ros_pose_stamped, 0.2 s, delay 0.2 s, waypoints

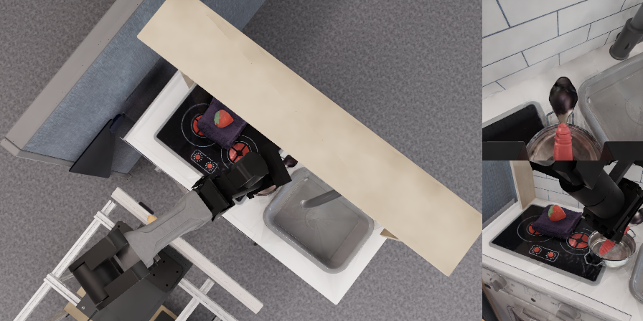R 334 -111 45, 60 -32 -73, -47 -88 0, 18. Camera 255 -117 1251, 6 5 -100, 61 -80 -1
pose: {position: {x: 0.3338, y: -0.1115, z: 0.0451}, orientation: {x: 0.903, y: -0.225, z: 0.355, w: 0.090}}
gripper: {position: 0.0183}

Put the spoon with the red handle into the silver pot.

pose: {position: {x: 0.3303, y: -0.1139, z: 0.0355}, orientation: {x: 0.904, y: -0.226, z: 0.350, w: 0.092}}
gripper: {position: 0.0045}
